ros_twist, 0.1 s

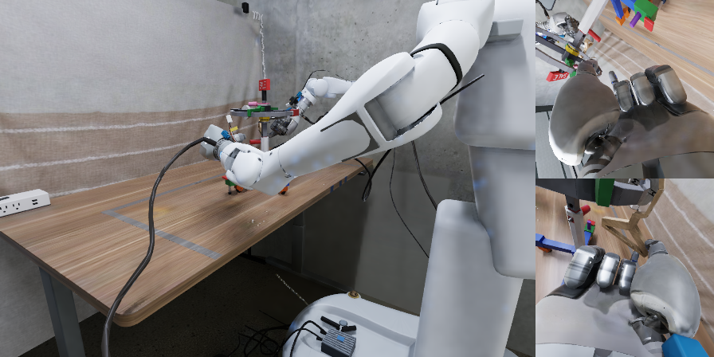R 649 -114 214, 58 81 3, 14 -14 98, 20, tips -47 -147 232, -45 -175 232, -20 -142 134, 1 -143 131, 21 -149 123. L 530 213 211, 17 -94 -31, 99 17 1, 28, tips -65 146 219, -65 184 219, -32 149 122, -11 151 120, 9 157 112. Camera -16 916 329, 50 -82 -27, -85 -52 0

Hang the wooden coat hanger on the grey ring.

right_twist: {linear: {x: -0.010, y: 0.008, z: -0.006}, angular: {x: 0.00, y: 0.00, z: 0.00}}
right_gripper: {position: 0.000}
right_thumb: {thumb_x: 0.000, thumb_y: 0.000, thumb_z: 0.000}
right_index: {index_x: 0.000, index_y: 0.000, index_z: 0.000}
right_middle: {middle_x: 0.000, middle_y: 0.000, middle_z: 0.000}
right_ring: {ring_x: 0.000, ring_y: 0.000, ring_z: 0.000}
right_little: {little_x: 0.000, little_y: 0.000, little_z: 0.000}
left_twist: {linear: {x: 0.000, y: 0.000, z: 0.000}, angular: {x: 0.00, y: 0.00, z: 0.00}}
left_gripper: {position: 0.030}
left_thumb: {thumb_x: 0.000, thumb_y: 0.000, thumb_z: 0.000}
left_index: {index_x: 0.000, index_y: 0.000, index_z: 0.000}
left_middle: {middle_x: 0.000, middle_y: 0.000, middle_z: 0.000}
left_ring: {ring_x: 0.000, ring_y: 0.000, ring_z: 0.000}
left_little: {little_x: 0.000, little_y: 0.000, little_z: 0.000}
